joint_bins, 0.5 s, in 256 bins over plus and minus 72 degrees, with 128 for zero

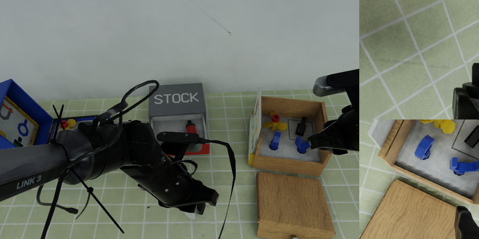R joints 15 85 -56 1 37 0, 351 -210 151, 45 11 -88, 23 -97 0, 20. L joints -34 102 -61 -30 39 11, 275 33 72, 4 -40 -91, -41 -84 35, 22. Camera 24 42 581, 67 2 -74, -1 -100 -4

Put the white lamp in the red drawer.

128 128 128 128 128 128 49 139 130 107 150 143 133 43
